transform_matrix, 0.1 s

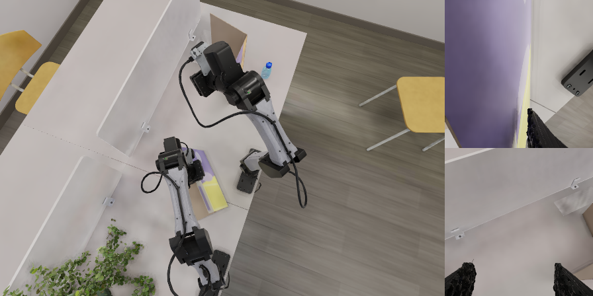R 264 -373 416, 69 -36 -63, -47 -88 0, 59. L 187 -107 140, -31 -11 -94, -71 -63 31, 17. Camera 47 9 1059, 10 -27 -96, -94 -35 0
right matrix: 0.556 -0.467 0.688 0.264 -0.294 -0.884 -0.362 -0.373 0.777 -0.001 -0.629 0.416; gripper: 0.059
left matrix: 0.632 -0.709 -0.311 0.187 -0.766 -0.634 -0.111 -0.107 -0.119 0.308 -0.944 0.140; gripper: 0.017

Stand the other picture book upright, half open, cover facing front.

right matrix: 0.556 -0.466 0.688 0.264 -0.293 -0.885 -0.362 -0.373 0.778 0.000 -0.629 0.416; gripper: 0.058
left matrix: 0.647 -0.701 -0.300 0.178 -0.748 -0.659 -0.077 -0.098 -0.144 0.274 -0.951 0.150; gripper: 0.000
